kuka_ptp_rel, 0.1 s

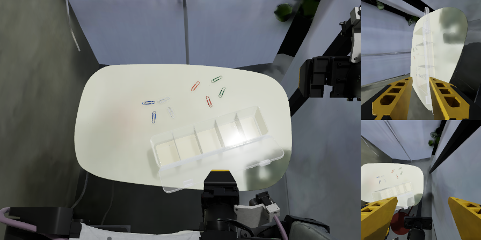R joints -12 76 97 -84 -6 -10, 272 -267 302, 47 2 -88, 1 -100 -2, 94. L joints -93 93 65 -55 -54 -2, 119 -76 144, 81 -12 -58, -59 -11 -80, 29. Camera 1 -2 853, 33 1 -94, 0 -100 -1

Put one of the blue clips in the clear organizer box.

L: PTP_REL {A1 2.30, A2 -1.48, A3 -0.16, A4 0.04, A5 2.31, A6 2.58}
L: GRIP(30.2)
